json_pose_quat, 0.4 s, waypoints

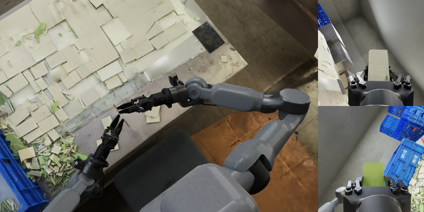R 411 -18 297, 30 94 18, 50 0 -86, 57. L 388 0 281, 40 -88 23, -50 0 87, 75. Camera 163 -12 1400, 16 -11 -98, -59 -81 0
{"right": {"position": [0.411, -0.018, 0.297], "rotation": [0.705, -0.639, -0.059, -0.304], "gripper": 0.057}, "left": {"position": [0.388, 0.000, 0.281], "rotation": [0.708, 0.619, -0.012, 0.340], "gripper": 0.075}}

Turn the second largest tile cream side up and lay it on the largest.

{"right": {"position": [0.412, -0.018, 0.298], "rotation": [0.707, -0.638, -0.059, -0.301], "gripper": 0.046}, "left": {"position": [0.386, -0.002, 0.284], "rotation": [0.709, 0.617, -0.014, 0.341], "gripper": 0.046}}
